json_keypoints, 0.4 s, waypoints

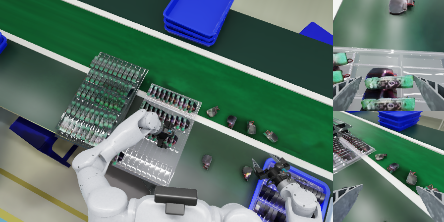R 262 -396 222, 76 31 -56, 39 -92 1, 82. L 349 20 49, -12 -52 -85, -97 23 0, 82. Camera 65 31 1258, 35 2 -94, 9 -100 1
{"right": {"points": [170.5, -433.4, 289.7, 242.6, -349.0, 221.5, 281.8, -442.9, 222.6]}, "left": {"points": [363.6, 82.0, 150.5, 299.5, 31.6, 48.7, 398.6, 7.9, 49.1]}}

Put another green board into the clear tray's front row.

{"left": {"points": [362.7, 80.7, 148.8, 299.2, 30.4, 47.1, 396.7, 6.9, 47.2]}}
